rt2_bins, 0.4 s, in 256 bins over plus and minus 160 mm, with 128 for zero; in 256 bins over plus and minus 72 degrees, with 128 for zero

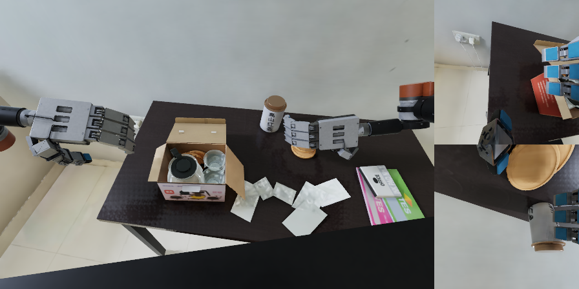R 608 -449 70, 83 -22 -51, -40 -88 -27, 106, tips -101 -44 146, -140 -170 142, -111 -185 140, -85 -206 137. L 529 283 193, 36 3 -93, 35 -93 11, 83, tips -101 53 142, -125 156 144, -94 167 143, -62 176 139. Base. Head -8 52. Camera 129 -9 682, 61 -8 -79, -13 -99 0

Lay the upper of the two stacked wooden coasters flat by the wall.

0 129 128 102 127 127 128 59 128 128 128 128 128 128 128 128 128 128 128 128 128 128 128 128 128 128 108 128 128 128 128 128 128 128 128 128 128 128 128 128 128 128 128 128
